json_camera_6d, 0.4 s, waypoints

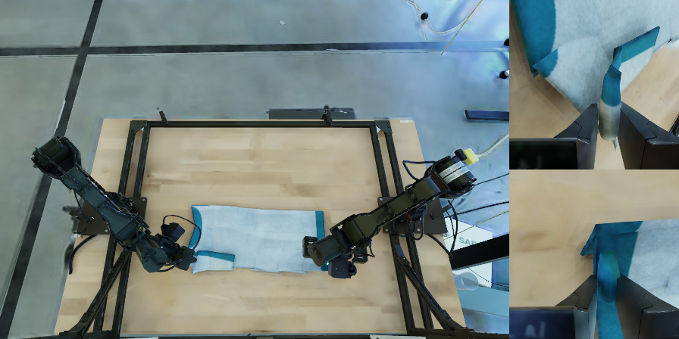R 227 271 981, -10 51 86, -99 -12 -5, 11. L -196 281 970, 66 44 60, 67 0 -74, 12. Camera 1049, 1 -41 -91
{"right": {"position": [0.227, 0.271, 0.981], "rotation": [-0.075, 0.854, -0.516, -0.992, -0.118, -0.050], "gripper": 0.011}, "left": {"position": [-0.196, 0.281, 0.970], "rotation": [0.328, -0.897, 0.296, 0.672, 0.002, -0.741], "gripper": 0.012}}

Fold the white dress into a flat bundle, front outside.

{"right": {"position": [0.228, 0.254, 0.971], "rotation": [-0.100, 0.818, -0.566, -0.985, -0.164, -0.062], "gripper": 0.000}, "left": {"position": [-0.197, 0.263, 0.956], "rotation": [0.331, -0.920, 0.211, 0.663, 0.068, -0.746], "gripper": 0.000}}
